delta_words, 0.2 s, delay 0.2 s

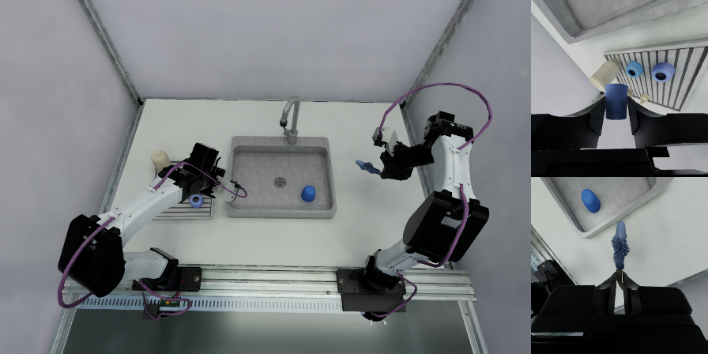R 364 748 450, -50 82 28, 49 1 87, 11. L -207 800 479, 4 83 56, -34 54 -77, 42. Camera 931, 1 86 50, 100 -1 0

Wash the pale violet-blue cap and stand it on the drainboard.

R close 11 L left 92 down 51 near 4 tipnear 15 cw 1 tipleft 25 close 42
